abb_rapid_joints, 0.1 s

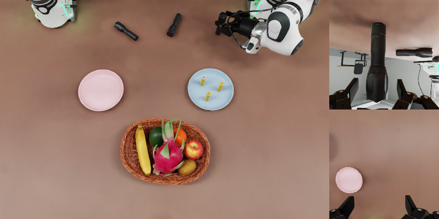R joints 2 -1 -4 -84 1 80 0, 523 -537 515, -3 0 -100, -3 -100 0, 89. L joints -15 9 -3 -163 -60 107 -9, 98 274 107, -65 -67 -35, 71 -70 1, 69. Camera 856 33 1050, -33 -2 -94, 0 100 -2
T_ROB_R: MoveAbsJ [2.3,-0.8,-4.5,-83.8,0.8,80.3,0.2], vmax, fine, tool0;
T_ROB_R: g_MoveTo 88.8;
T_ROB_L: MoveAbsJ [-15.3,8.6,-2.9,-163.2,-60.0,106.9,-9.5], vmax, fine, tool0;
T_ROB_L: g_MoveTo 69.5;

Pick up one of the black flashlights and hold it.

T_ROB_L: MoveAbsJ [-15.5,10.3,-3.0,-162.5,-60.2,106.9,-8.8], vmax, fine, tool0;
